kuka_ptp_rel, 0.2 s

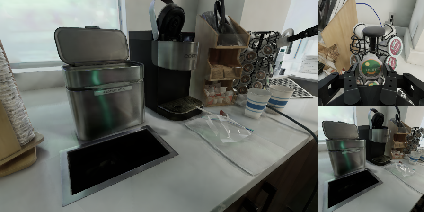R joints -247 -74 92 -127 -27 -69, 564 -436 311, 88 21 -43, 23 -97 0, 45. Camera 261 453 307, 76 -50 -41, -54 -84 2

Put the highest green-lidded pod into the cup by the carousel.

PTP_REL {A1 1.93, A2 -3.35, A3 0.64, A4 4.97, A5 -12.76, A6 0.19}
GRIP(4.9)
